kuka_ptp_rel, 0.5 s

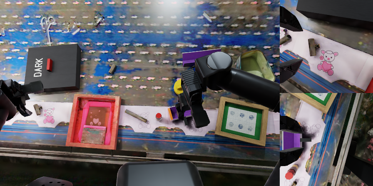R joints -83 -38 99 -95 6 -49 84, 317 -132 129, -25 -7 -97, -26 97 0, 38. L joints -30 79 -45 -80 -11 22 -71, 353 641 75, -7 20 -98, -93 -36 0, 73. Camera 153 -3 1015, 28 9 -95, 4 -100 -8

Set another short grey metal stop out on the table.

R: GRIP(39.6)
L: PTP_REL {A1 -0.13, A2 -7.02, A3 -0.92, A4 4.98, A5 -1.28, A6 8.54, A7 1.43}
L: GRIP(86.6)
